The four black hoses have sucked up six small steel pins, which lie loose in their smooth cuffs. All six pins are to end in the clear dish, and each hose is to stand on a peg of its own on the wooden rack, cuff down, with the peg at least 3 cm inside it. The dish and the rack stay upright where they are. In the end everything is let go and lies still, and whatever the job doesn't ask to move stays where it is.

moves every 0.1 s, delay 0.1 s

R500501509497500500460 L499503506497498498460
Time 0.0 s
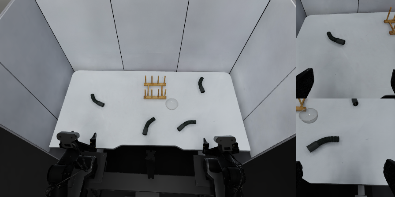C558 R580710325499557582600499501100 L427700327506549587600502492100

R501502518495500499460 L499505512494496497460
R502504538490499498461 L497512528487491493461
R503506552487499498480 L495517541482486489481
R504508563485498497492 L492523551478482485493
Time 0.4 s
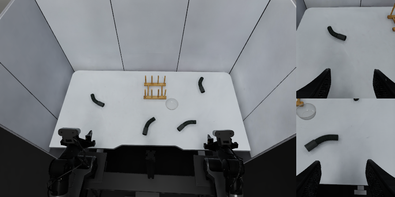C558 R580712332499565576600499502051 L427703332503557582600499497051

R504508568486498497500 L492525556477480484500
R506509573487497497500 L492527559477479482500
R507511576487497498500 L492526561478479483500
R508515578487497498500 L491529563478478483500
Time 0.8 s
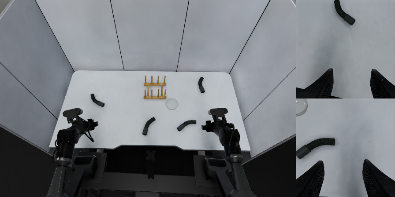C558 R582717353499579561600497505047 L425712348498580561597487521047

R508517579487497499500 L492532564478477483500
R508520578488497499500 L493536565478477483500
R509524577488497499500 L493538566478476483500
R509525576489497498500 L493542564478476483500
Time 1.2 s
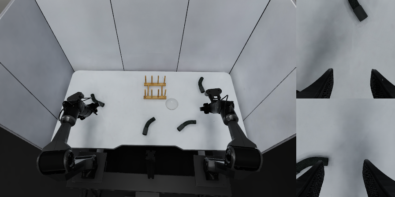C558 R585725378498589546600498510047 L423724369500594535586482548047

R509527574489497498500 L494543562478476484500
R510529571489497498500 L495546558478476484500
R511531569488496498500 L496547556478476484500
R512532566489496498500 L497542548480479485500
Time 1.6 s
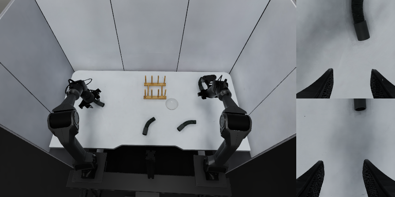C558 R588735404497594534599499513047 L421738391509599512567484572047

R512533563490496498500 L498537540483481486500
R511532556491496498500 L499527527487486490500
R511530551493497498500 L500520518490489492500
R510523537494497498500 L502510508494493495500
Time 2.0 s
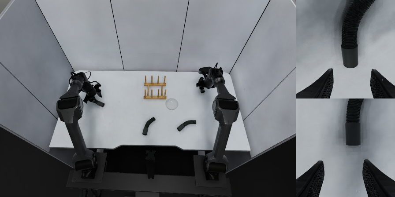C558 R591747425496597524599500517047 L419750404520598498551491586047

R509518526496498498500 L502505503497496497500
R507509512497499499500 L502501501498498498500
R506503505 L502501501
R505499501 L502501500
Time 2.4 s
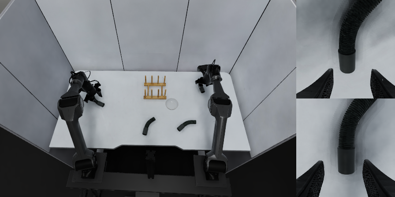C558 R592753434496598520598500519047 L419752406522597496548493588047

R505498500 L502501499
R505498500
R504498500
R504498500
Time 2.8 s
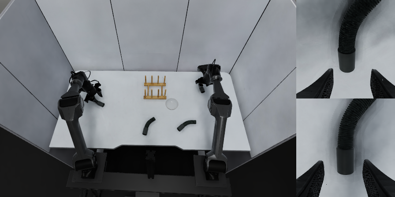C558 R592753434496598520598500519047 L420752406523597495547493588047

R502499500
hold
hold
hold
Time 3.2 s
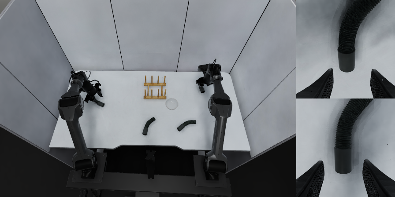C558 R593753434497598519598500519047 L420752406524597495547494588047

hold
R499509501 L499509499498500500500
R499518501 L499518499497499500500
R499527502 L500527498495499500500
R498532503 L500531498495499500500
R498528503 L500526500
